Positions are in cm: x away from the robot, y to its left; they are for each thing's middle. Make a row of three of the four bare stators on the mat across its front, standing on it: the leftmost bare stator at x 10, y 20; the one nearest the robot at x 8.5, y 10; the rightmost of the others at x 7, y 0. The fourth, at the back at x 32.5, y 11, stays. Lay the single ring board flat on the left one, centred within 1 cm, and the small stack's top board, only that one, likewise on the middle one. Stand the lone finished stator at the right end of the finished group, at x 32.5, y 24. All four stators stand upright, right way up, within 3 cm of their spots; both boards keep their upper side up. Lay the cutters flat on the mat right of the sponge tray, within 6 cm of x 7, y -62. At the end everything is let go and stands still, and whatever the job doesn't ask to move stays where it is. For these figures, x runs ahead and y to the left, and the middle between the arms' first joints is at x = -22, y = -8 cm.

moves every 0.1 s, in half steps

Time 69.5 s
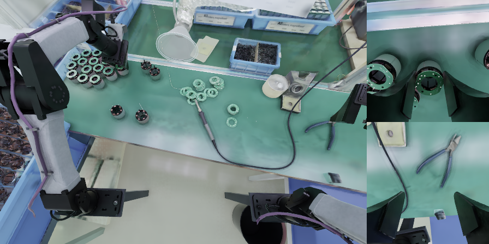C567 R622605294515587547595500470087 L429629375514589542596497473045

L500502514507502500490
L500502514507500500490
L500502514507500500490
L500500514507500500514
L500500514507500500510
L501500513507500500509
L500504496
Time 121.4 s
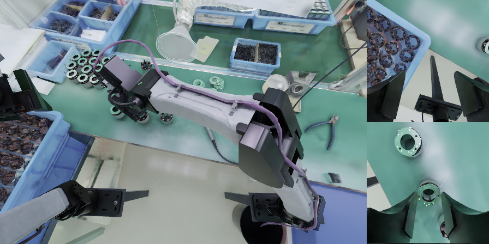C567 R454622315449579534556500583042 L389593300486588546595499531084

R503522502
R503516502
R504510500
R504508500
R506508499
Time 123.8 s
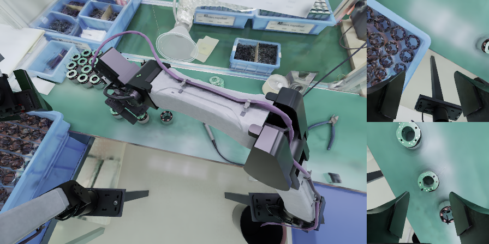C567 R459615312453582532558501582071 L389593300486588546595499531084

R571402463506506506506
R562422471507504507507
R553442477507504507500
R539450484506504509505
R531446489508504510500
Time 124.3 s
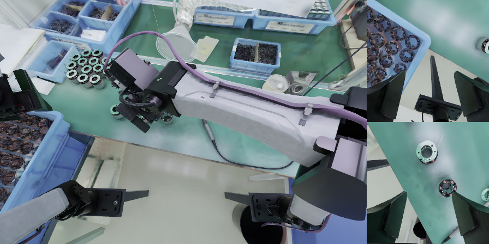C567 R471611304456584532559501581080 L389593300486588546595499531084

R524440492509504513505
R523436493510504514500
R515436498510502514500
R514440500510502511500
R513442501510502511500
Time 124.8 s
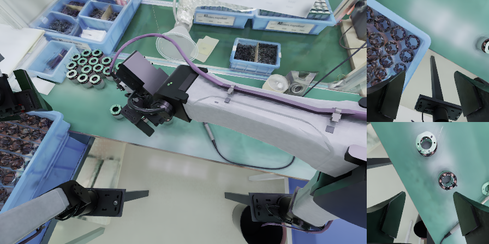C567 R474610302455583532559501580084 L389593300486588546595499531084

R518446497508504510500
R521446497508504510500
R520444499510504511500
R517444499510502511500
R512444503510502511500
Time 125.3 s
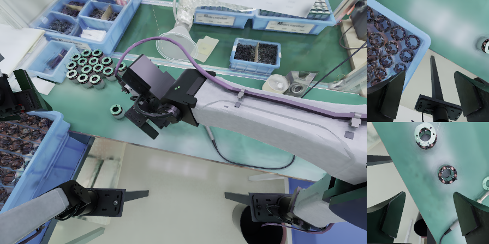C567 R477610300455583533560501580084 L389593300486588546595499531084

R508444505510502511500
R506446506510502511500
R506448506508502510500
R505448508508502510500
R505448508508502510500
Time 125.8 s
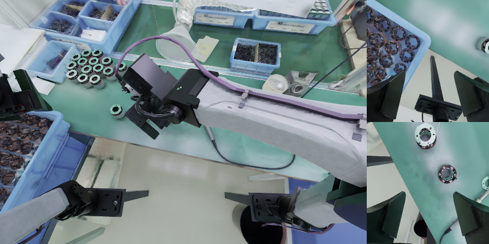C567 R478609300454582534560501580084 L389593300486588546595499531084

R505452508508502510500
R506466506506502506500
R502486504
hold
R500508500
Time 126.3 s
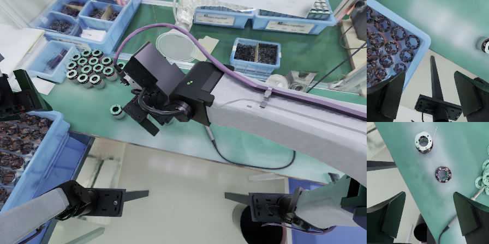C567 R478602301451579537561500579084 L389593300486588546595499531084

R500508500
R500508500
R500508500
R500508500
R500508500
R500508500
R500508500
R500508500
R500506500
R500506500
R500506500
R500506500
R500506500
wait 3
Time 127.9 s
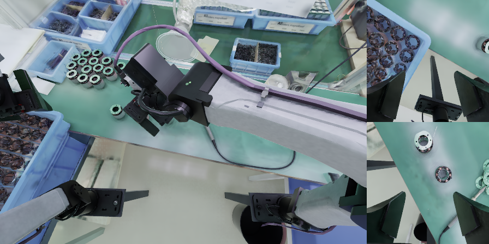C567 R478603301452580537561500579084 L389593300486588546595499531084

hold
hold
hold
hold
hold
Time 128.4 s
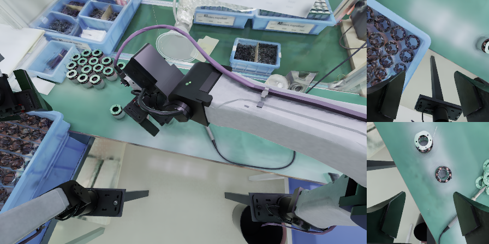C567 R478603301452580537561500579084 L389593300486588546595499531084

done
